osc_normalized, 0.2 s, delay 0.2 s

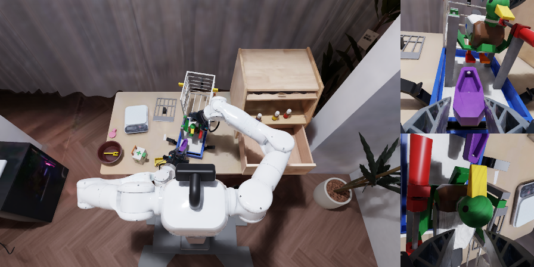R 500 15 184, 24 43 -87, -6 90 43, 32. L 364 83 86, 86 -32 -39, -27 -95 17, 33. Camera -173 -10 1274, 48 -1 -88, 1 -100 1

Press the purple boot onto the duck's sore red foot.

[0.000, 0.000, 0.000, 0.000, 0.000, 0.000, 0.29, 0.005, -0.011, -0.014, 0.012, -0.007, 0.013, 1.00]
